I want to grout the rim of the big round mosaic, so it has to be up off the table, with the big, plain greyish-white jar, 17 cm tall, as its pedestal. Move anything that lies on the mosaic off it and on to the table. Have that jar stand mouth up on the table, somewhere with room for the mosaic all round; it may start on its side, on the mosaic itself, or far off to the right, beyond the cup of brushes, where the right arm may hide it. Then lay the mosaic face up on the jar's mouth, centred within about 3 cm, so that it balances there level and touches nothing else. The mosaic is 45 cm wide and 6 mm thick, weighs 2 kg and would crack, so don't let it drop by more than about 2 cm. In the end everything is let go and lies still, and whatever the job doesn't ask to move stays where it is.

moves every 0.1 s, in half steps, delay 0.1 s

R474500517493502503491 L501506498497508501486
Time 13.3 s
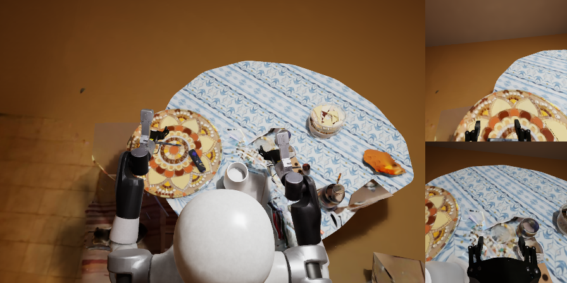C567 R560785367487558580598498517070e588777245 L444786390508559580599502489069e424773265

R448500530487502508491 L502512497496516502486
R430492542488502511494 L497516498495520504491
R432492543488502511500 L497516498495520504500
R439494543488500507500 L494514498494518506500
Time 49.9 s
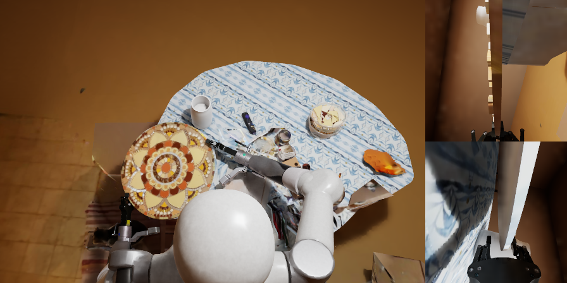C567 R495812382413515548478403490039e584740311 L405838331500490599523597510006e417772239

R484498502
R490494500
R496496502
R497496501
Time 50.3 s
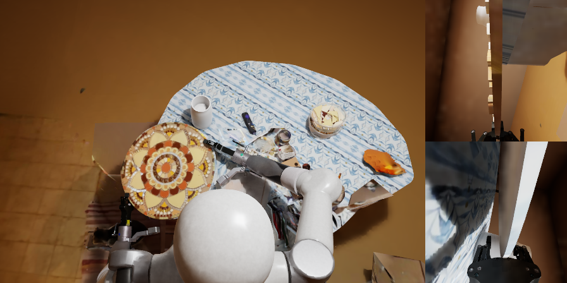C567 R493812382414517548476403490039e583740311 L405838331500490599523597510006e417772239

R497496501
R497496501
R497496501
R497496501
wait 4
R500500500500500500460
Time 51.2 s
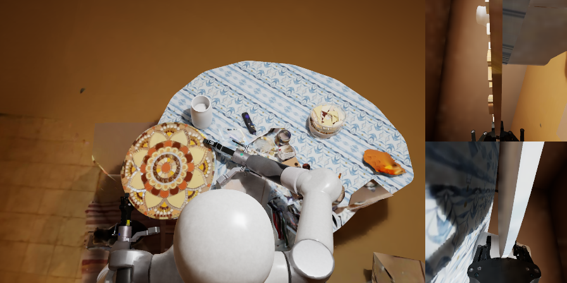C567 R493812383414516548476403490039e583740311 L405838331500490599523597510006e417772239

R500500500500500500460
R500500500500500500473
R500500500500500500493
R500500500500500500495
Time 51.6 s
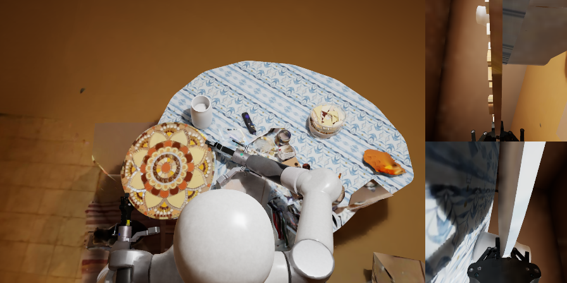C567 R493812383414516548476403490006e583740311 L405839331500490599523597510006e417772238

R500500500500500500495
R500500500500500500495
R504496493497504508495 L496470502497502508495
R509494487495506514495 L489442505494506513496
R506490492498504513495 L489446502499506509495
R502482494498504513495 L487438505503506509495
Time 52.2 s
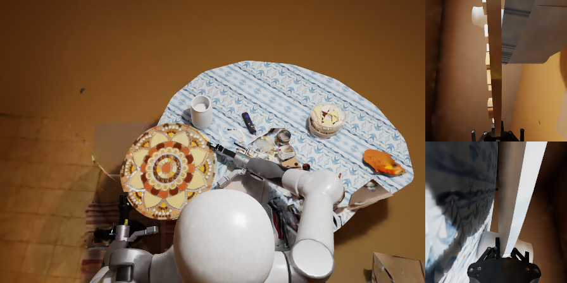C567 R495813381414514549480402493006e584741310 L404834331502495600518598505006e411767232

R504480493496508517495 L489428509500508514495
R501480496500506514495 L490440508502506511495
R502480494500506514495 L492440509500508510495
R506478492497508515495 L492428512499508512495
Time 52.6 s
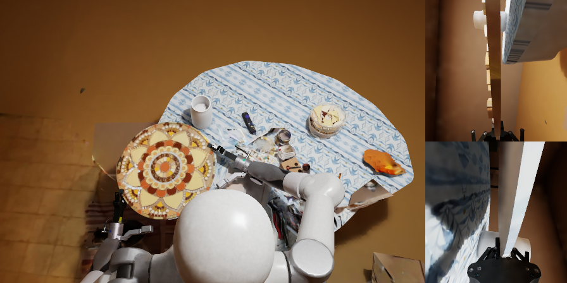C567 R495812379415510552487401497006e585743309 L402826332505497600511599503006e403760226

R502476494500506514495 L492436512503508509495
R503472492499506512495 L494438513502508508495
R506468487499510512495 L492428516500512510495
R503464492502508511495 L492434516503510507495
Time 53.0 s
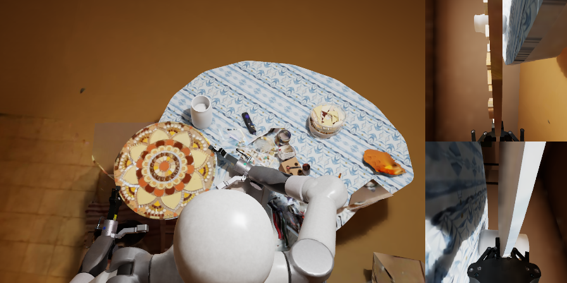C567 R497810376418505556494400500006e589744307 L401815334511501599504600498006e395750223

R505452489502510508495 L494432523504512505495
R511438481500516507495 L494420530502516504495
R511412476503520507495 L491402542505522503496
R512404472504522505495 L490402547505524503496
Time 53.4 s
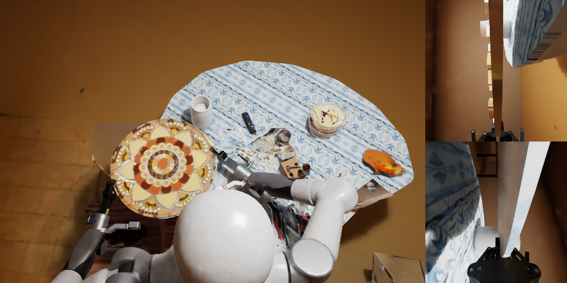C567 R498803371423503564498400502006e596741305 L399803338519503598501600497006e387739225

R513402470504522505495 L495404547506524502496
R510402471505522503495e547480474 L496404548506524502496
R507402471505522503495e538486475 L498404547504524501496
R508402470504522505495 L499404548504524501496
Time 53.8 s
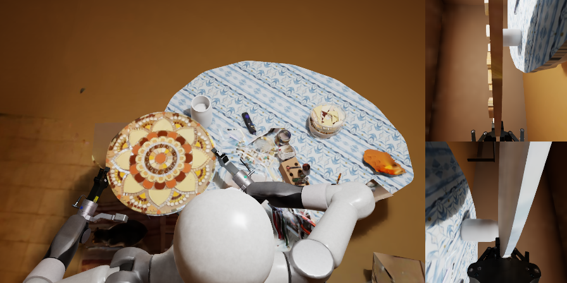C567 R501787364434503575498400502006e605736301 L397787347535503594500600497006e380727232

R504436483503512502495 L501438530504516501496e489472524
R500466500 L503468514504506501496
R499484504 L501486506
R501482506 L501484506
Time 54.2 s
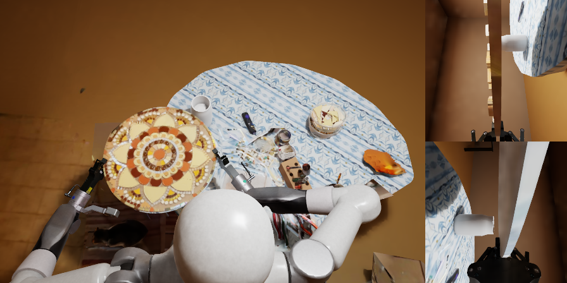C567 R501779360440503580499400503006e608734299 L397779351542503591499600497006e378721236

R499482504505500503495 L501482506
R499482504505500503495 L501482506
R499482504505500503495 L501482506506500499495
R500482507506500502495 L501482506506500499495
R498482506506500502495 L501482506506500499495
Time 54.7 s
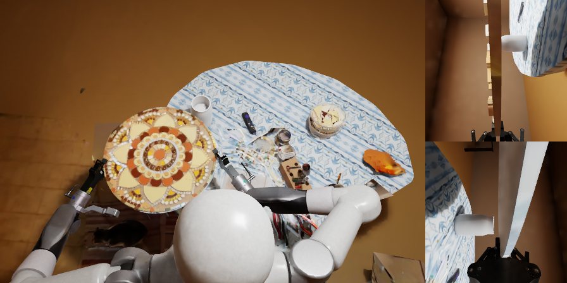C567 R502779360440503580499400503006e608734299 L397779351542503591499600497006e378721236

R498482506506500502495 L500482507506500499495
R498482506506500502495 L500482507506502499495
R499480504506500502495 L500482507506502499495
R499480504506500502495 L501482506
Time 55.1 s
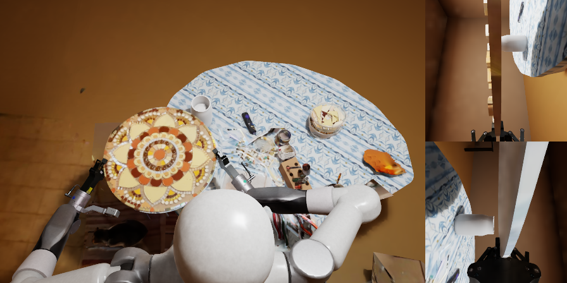C567 R502779360440503580499400503006e608734299 L397779351542503590499600497006e378721236

R499484504 L501482506
R499484504 L501482506
R499484504 L501482506
R499486504 L501484506
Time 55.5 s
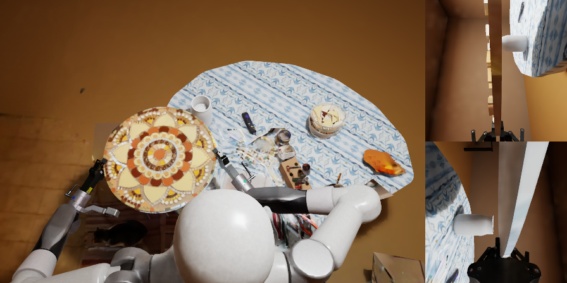C567 R502779360440503580499400502006e608734299 L397779351543503590499600497006e378722236

R499486504 L501484506
R499484504 L501484506
R499486504 L501484506
R499486504 L501484506
R498486503 L501484506
R498486503 L499486504
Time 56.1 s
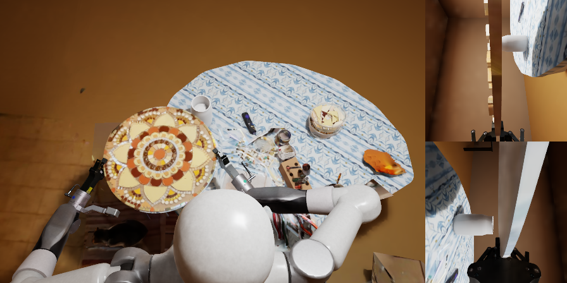C567 R502779360440502580499400502006e608734299 L397779351543503590499600497006e378722236

R498486503 L499488504
R498488503 L501490503
R499490502 L501492503
R499490502 L501492503
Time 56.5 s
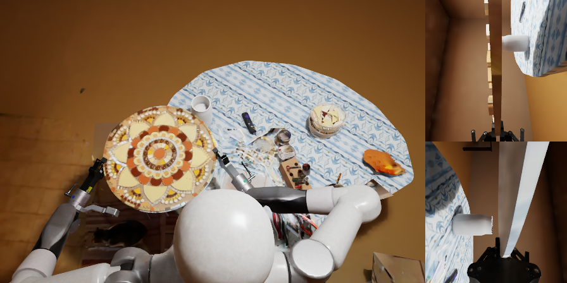C567 R502778360440502580499400502006e608734299 L397778351543502590500600498006e378721237

R499490502 L501494503
R499490502 L501494503
R499490502 L499494502
R499492502 L500496500
R499492502 L500496500
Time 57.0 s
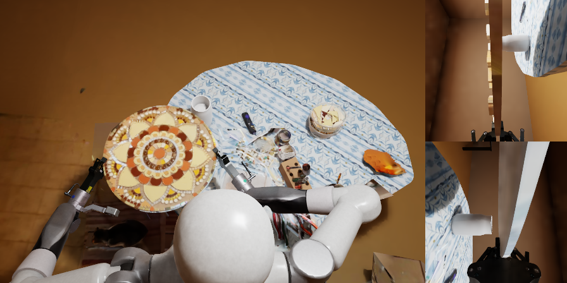C567 R502778361440501580499400501006e608734299 L397778351543502590500600498006e378721237

R499494502 L500496500
R499494502
R499494502
R499494502 L501496503
R499494502
R499496502
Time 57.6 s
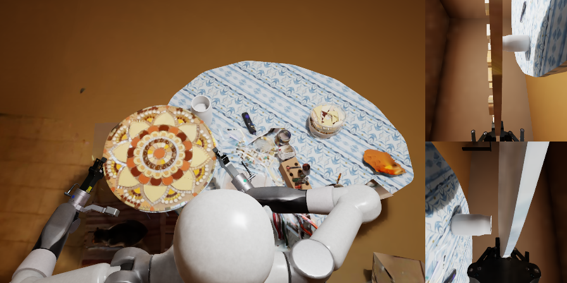C567 R502777361440501580499400501006e608734299 L397777351543501590500600499006e378722237

hold
hold
R515500524 L515500524
R530500552 L531502550
R535496560 L536498558
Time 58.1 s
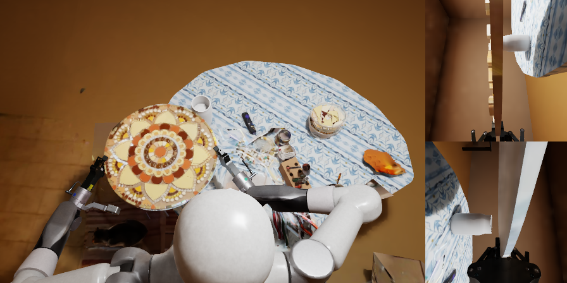C567 R503778364440501580499400501006e608733299 L399778355543502590500600498006e379724237

R535494560 L535496560
R537498563 L538498562
R535498560 L536498558
R535496562 L535496560
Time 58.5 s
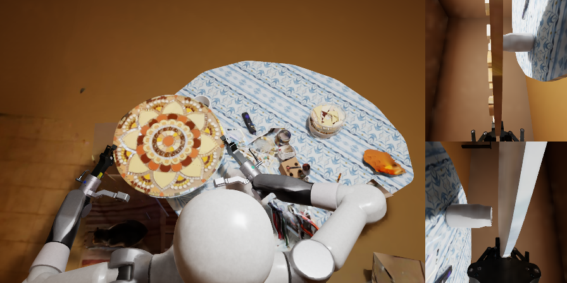C567 R510778375440501580499400501006e610730299 L406778367543502590499600498006e382736240

R537498563 L538500562
R536496561 L537498559
R535496562 L536498561
R537498566e496506502 L537498563
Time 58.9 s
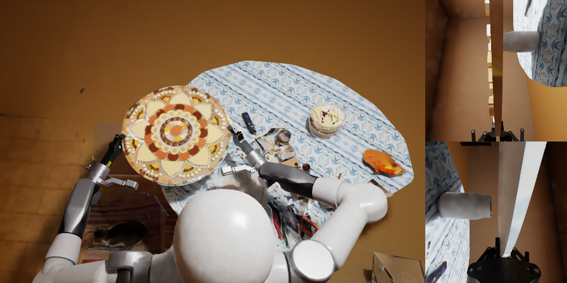C567 R517779387440501580499400501006e610729299 L413778378543502590499600499006e386745247

R536498561e494508501 L536498558
R537500559 L537498559
R538502565 L538502562
R536498561 L536500561
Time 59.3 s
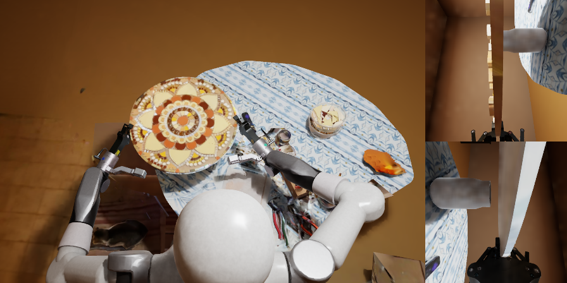C567 R524779399439501579499400500006e608730300 L420779390543501590499600499006e392752256

R537496563 L536498561
R539498567 L540498563
R537498563 L537498559
R538498562 L537498559
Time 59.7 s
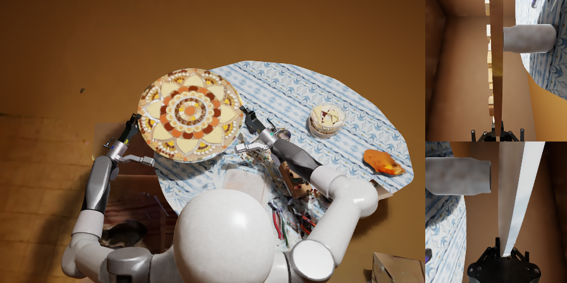C567 R531779411439501579499400500006e604731303 L427779402543501590499600499006e399756267

R538500562 L537500559
R536500558 L537500556
R523500537 L524500536
R518512524 L516512523
